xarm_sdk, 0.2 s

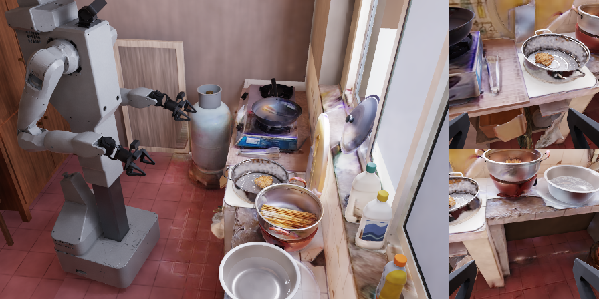R 451 -247 285, 93 1 -36, 2 -100 2, 89. L 454 255 290, 94 2 -33, 2 -100 -1, 89. Base. Head 18 54. Camera 1231 -1483 1358, -26 78 -56, 95 32 0
right.set_servo_cartesian([451.4, -247.2, 285.1, 177.4, -69.1, 3.4])
right.set_gripper_position(842)
left.set_servo_cartesian([453.6, 254.8, 290.1, -177.9, -70.5, -1.0])
left.set_gripper_position(840)
base.move(0.0, 0.0, 0.0)
head.move(17.8, 54.5)

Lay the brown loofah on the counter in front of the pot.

right.set_servo_cartesian([451.4, -247.2, 285.2, 177.4, -69.2, 3.4])
left.set_servo_cartesian([453.7, 254.9, 289.8, -177.9, -70.5, -1.0])
base.move(7.3, -6.9, -0.2)
